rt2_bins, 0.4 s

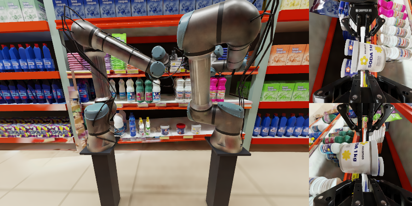R 469 -188 353, 77 60 -20, 20 6 98, 16. L 430 -76 354, 94 -30 -16, -18 -7 -98, 15. Camera -559 14 277, 97 4 -25, 4 -100 -2

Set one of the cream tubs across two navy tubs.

0 130 121 180 125 128 126 211 128 120 180 128 130 134 210
